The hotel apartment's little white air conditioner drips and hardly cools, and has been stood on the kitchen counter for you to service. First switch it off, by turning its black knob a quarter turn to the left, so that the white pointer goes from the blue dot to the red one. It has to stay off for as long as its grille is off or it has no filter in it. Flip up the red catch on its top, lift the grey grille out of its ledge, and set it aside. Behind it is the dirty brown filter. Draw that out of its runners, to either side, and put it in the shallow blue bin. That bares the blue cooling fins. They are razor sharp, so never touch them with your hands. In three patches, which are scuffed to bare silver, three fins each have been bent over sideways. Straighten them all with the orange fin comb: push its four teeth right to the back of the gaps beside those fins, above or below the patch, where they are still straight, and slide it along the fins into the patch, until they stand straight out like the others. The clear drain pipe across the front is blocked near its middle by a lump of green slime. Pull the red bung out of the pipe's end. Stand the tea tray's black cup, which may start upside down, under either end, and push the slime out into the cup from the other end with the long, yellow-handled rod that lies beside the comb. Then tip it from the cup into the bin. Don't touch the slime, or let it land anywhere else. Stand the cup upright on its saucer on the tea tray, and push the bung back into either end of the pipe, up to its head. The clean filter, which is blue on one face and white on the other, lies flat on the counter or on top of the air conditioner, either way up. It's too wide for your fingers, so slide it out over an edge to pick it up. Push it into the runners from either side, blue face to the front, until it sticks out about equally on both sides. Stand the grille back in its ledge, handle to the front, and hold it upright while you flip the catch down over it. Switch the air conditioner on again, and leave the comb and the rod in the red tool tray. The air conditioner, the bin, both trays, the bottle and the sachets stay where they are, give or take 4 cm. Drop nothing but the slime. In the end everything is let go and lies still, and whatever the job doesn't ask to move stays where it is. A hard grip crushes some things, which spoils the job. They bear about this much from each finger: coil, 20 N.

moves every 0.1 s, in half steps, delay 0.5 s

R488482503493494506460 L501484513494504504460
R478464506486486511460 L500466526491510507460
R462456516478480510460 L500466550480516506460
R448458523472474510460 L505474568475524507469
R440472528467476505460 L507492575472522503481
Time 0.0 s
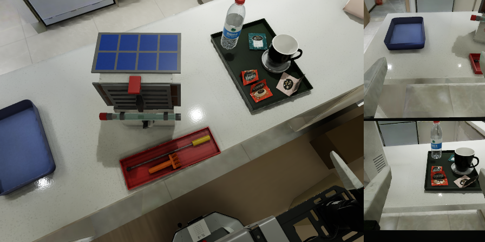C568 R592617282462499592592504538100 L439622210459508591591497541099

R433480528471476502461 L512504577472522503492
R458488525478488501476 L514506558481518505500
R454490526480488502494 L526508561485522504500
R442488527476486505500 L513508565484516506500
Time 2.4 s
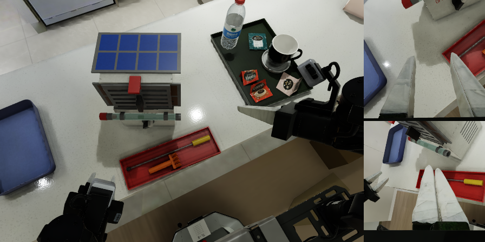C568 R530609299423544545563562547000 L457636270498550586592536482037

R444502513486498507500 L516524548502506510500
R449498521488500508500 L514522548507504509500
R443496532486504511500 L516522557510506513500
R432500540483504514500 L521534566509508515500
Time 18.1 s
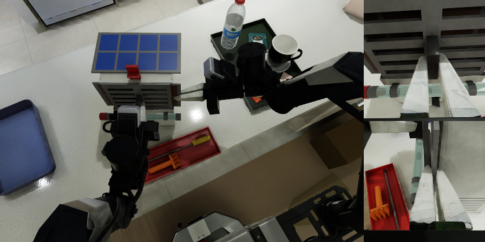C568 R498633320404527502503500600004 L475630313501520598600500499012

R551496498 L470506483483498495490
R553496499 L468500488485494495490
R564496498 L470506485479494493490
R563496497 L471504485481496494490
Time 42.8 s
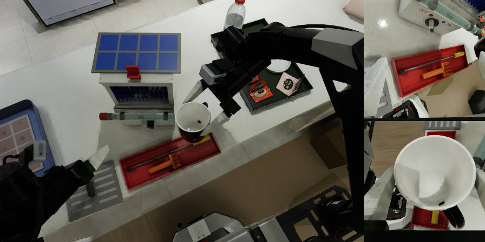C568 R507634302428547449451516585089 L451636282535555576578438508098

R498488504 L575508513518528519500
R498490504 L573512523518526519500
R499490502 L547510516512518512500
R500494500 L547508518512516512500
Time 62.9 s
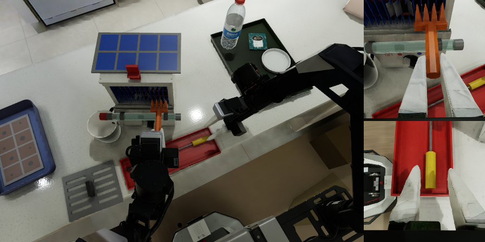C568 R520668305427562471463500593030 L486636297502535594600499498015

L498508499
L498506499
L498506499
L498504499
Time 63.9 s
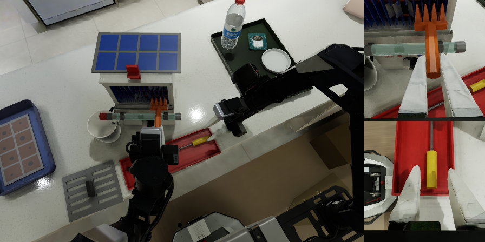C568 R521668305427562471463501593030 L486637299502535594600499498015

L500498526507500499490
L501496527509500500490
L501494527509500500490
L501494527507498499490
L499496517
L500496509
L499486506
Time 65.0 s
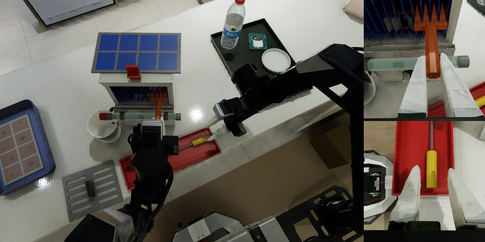C568 R521668305427562471463501593030 L486637305502530595600500498015

L503444499515500496490
L502438496519500495490
L501438494519500497490
L500448496516500498490
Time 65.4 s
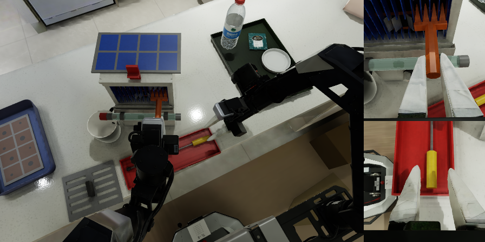C568 R521668305427562471463501593030 L486636305501532595600501498015

L498454499512498497490
L498474484508498497490
L499488467
L491494457
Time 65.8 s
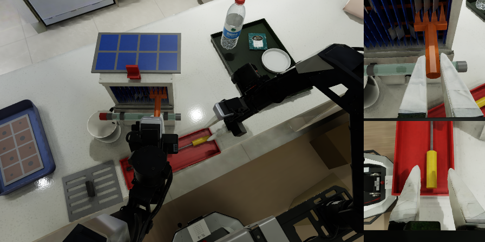C568 R521668305427562471463501593030 L486632305502528596600501498015

L486496457
L473498473505498498490
L464498487507498499490
L465500496507500499490
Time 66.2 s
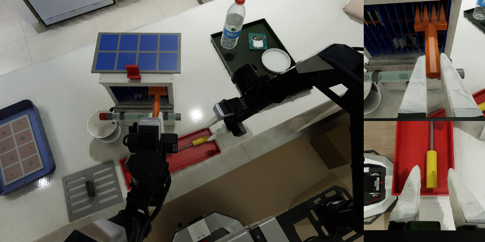C568 R521668305427562471463501593030 L486628304502523597600500498015

L470504498
L478506501
L484508502502500501490
L483504504
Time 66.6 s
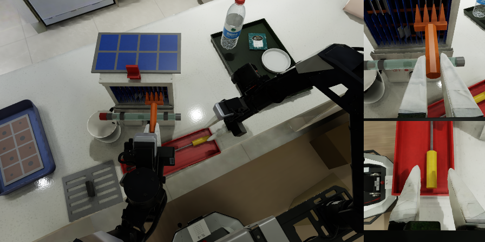C568 R521668305427562471463501593030 L483628297502521598600500498015

L484506502
L484504502503500499490
L483504504
L488506502
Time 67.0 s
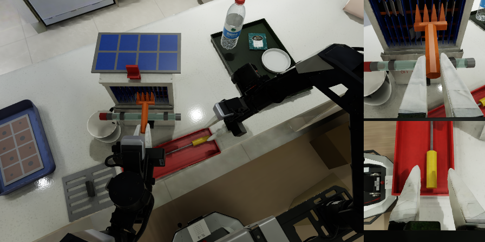C568 R521668305427562471463501593030 L478628297502518598600499498015

L494504499
hold
hold
hold
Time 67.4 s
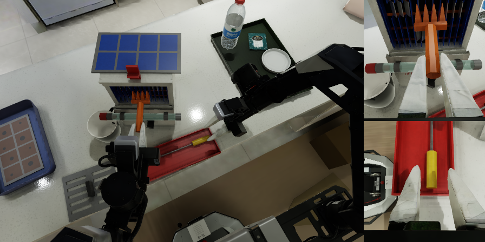C568 R521668305427562471463501593030 L475629298502516599600499498015

L503500514502498501490
L502500529
L503500538
L500496539
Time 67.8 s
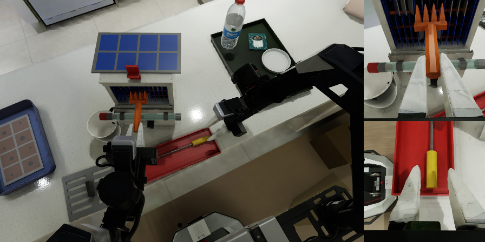C568 R521668305427562471463501593030 L474630298502516599600499498015

L500496524
L500496511
L501508503
L499518502
L499526502
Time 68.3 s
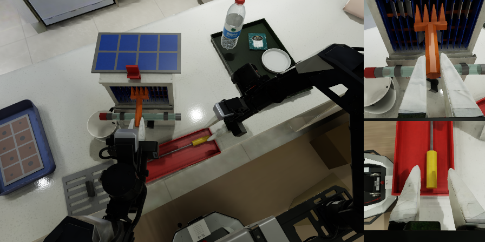C568 R521668305427562471463501593030 L475630303501516599600500499015

L501532503
L501538503493500501490
L501548503487500501490
L501556503480500502490
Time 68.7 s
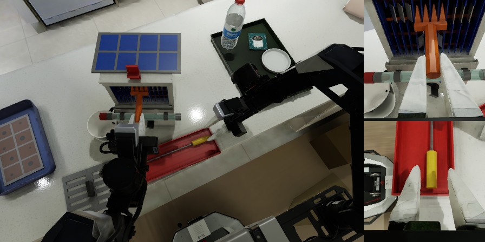C568 R521668305427562471463501593030 L475630305501515599600499499015

L501564503477500503490
L499540502485500500490
L499530502489500500490
L501518483493500501490
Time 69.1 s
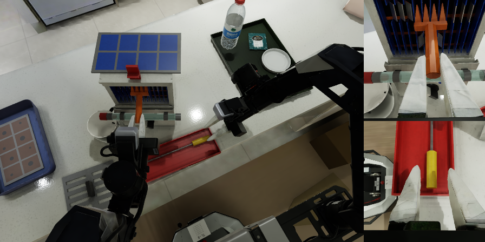C568 R521668305427562471463501593030 L475631305501512599600499499015

L502510466
L495504456
L482496455
L472474475499500497490
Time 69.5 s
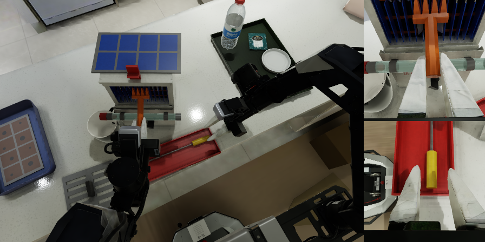C568 R521668305427562471463501593030 L475637305501520598600499499015

L467470490497500497490
L461474498498496499490
L473478501500498500490
L481480505
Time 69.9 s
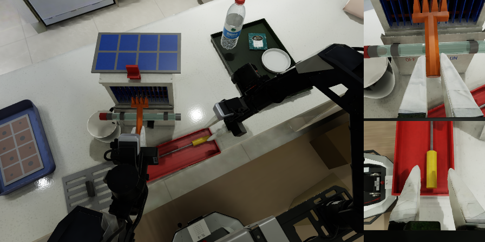C568 R521668305427562471463501593030 L473641299501525597600501499015

L482478505500500500490
L482478505
L484476506
L484478506501498498490
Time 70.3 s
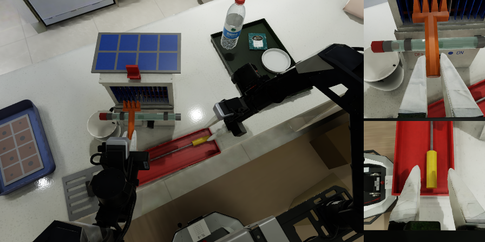C568 R521668305427562471463501593030 L468639297501528596600500499015

L484480506
L491478505
L496480505
L499484502
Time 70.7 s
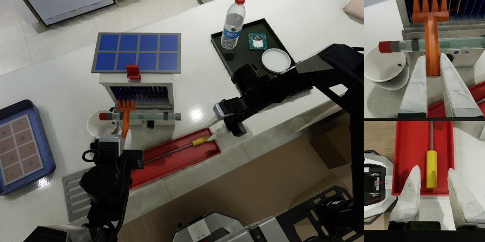C568 R521668305427562471463501593030 L465638297501530595600500498015

L499484502
L499484502
L499484502
L500488500
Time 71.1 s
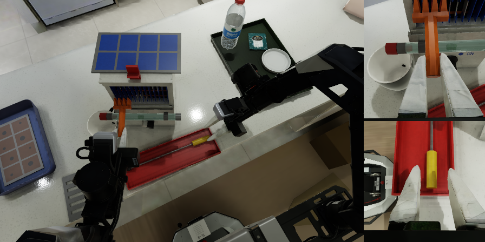C568 R521668305427562471463501593030 L463637298501532595600500499015

L500494500
hold
hold
hold
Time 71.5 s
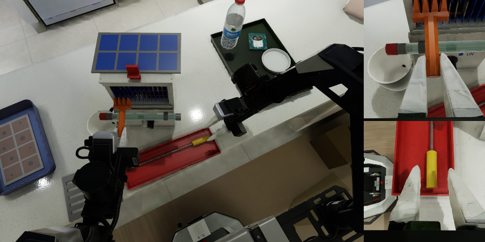C568 R521668305427562471463501593030 L463636298501531595600500499015

L501498503493500501490
L500500504485500500490
L501494507481500498490
L501492507480500500490
L499492506480500500490
L499494506480500500490
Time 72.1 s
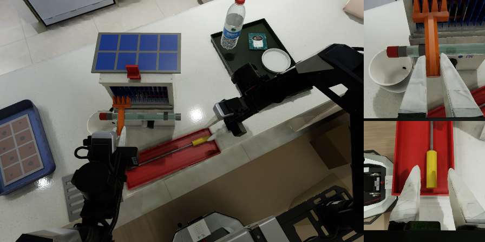C568 R521668305427562471463501593030 L463636298501531595600500499015

L499494506480500500490
L500492504482500501490
L501494518491500500490
L502498531
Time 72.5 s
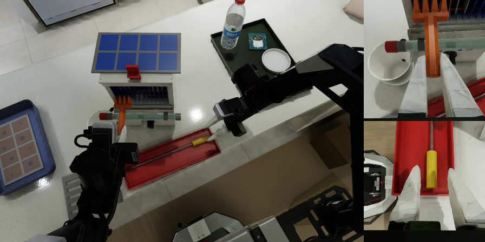C568 R521668305427562471463501593030 L463636299501544590600500499015

L501506538
L500518535
L502518520
L503512519
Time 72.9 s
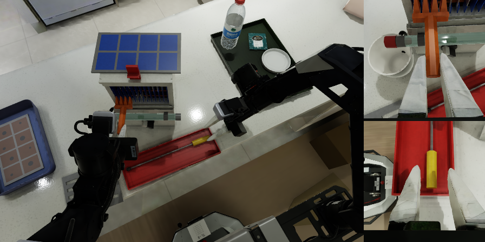C568 R521668305427562471463501593030 L463635300501555584600501499015

L502494516
L503478514
L503468512
L505462513506502501490
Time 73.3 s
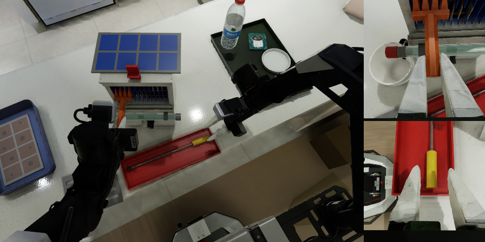C568 R521668305427562471463501593030 L463634304501556583600500499015

L504452511511502500490
L503444508518500499490
L502434505522500499490
L500430504524500500490
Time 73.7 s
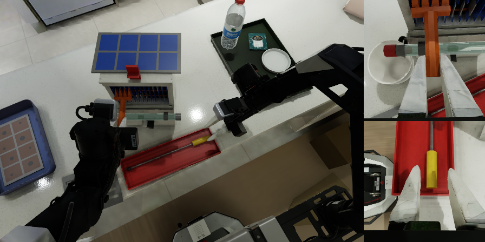C568 R521668305427562471463501593030 L463635304500559581600501499015

L499440508522500501490
L500454511517500501490
L500470496513500499490
L501478478512498498490
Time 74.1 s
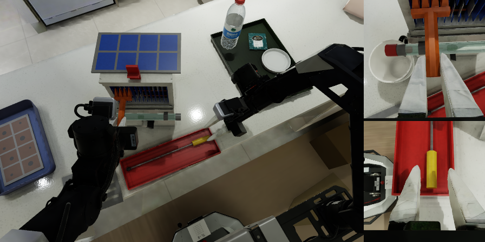C568 R521668305427562471463501593030 L463633304501559581600500499015

L505486467509498500490
L513508460
L530524472502502501490
L537522486504502500490
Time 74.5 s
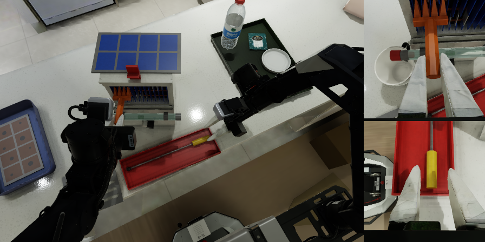C568 R521668305427562471463501593030 L463628303501554584600501498015

L535522494504502500490
L526522496
L520528498499500502490
L519526502
